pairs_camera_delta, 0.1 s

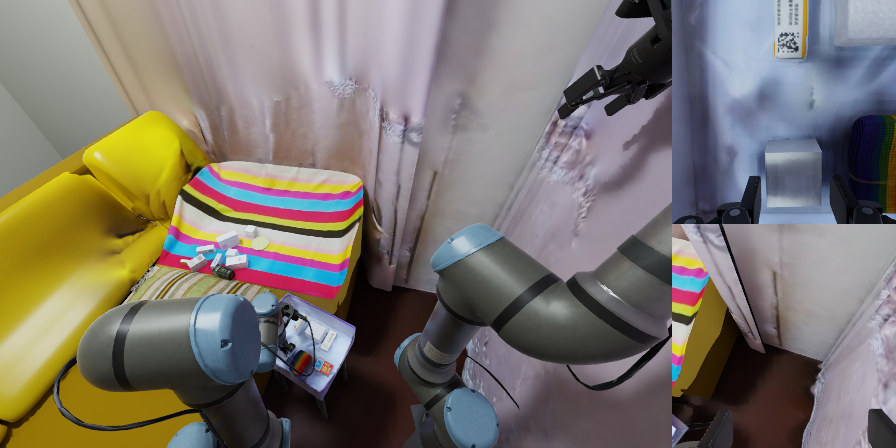R 465 -207 535, -1 28 96, 100 -8 4, 88. L -195 446 1009, 3 71 70, 87 32 -37, 49. Camera 977, -3 -71 -71

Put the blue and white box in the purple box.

R: grip=+1 | L: position x=-8 y=-47 z=-38 rotation rx=+0.2 ry=-0.1 rz=-0.1 grip=-1
